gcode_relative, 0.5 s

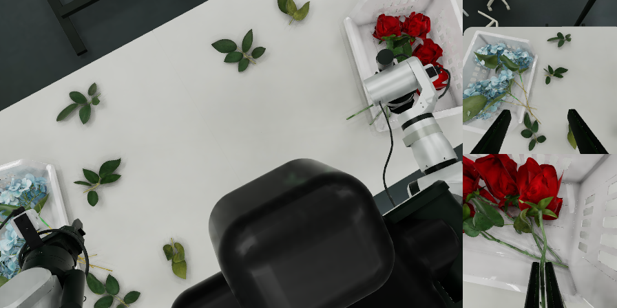R 245 -522 70, -2 -38 -92, -100 6 -1, 6. L 287 361 265, 50 2 -86, 5 -100 0, 86. Camera 143 25 1175, 14 -8 -99, -46 -89 0

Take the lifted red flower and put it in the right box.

T1 G91 G1 X-0.1 Y-0.3 Z0.2 A0.0 B0.0 C0.0 S27.7
T2 G91 G1 X0.0 Y0.0 Z0.0 A0.1 B0.0 C0.1 S87.4
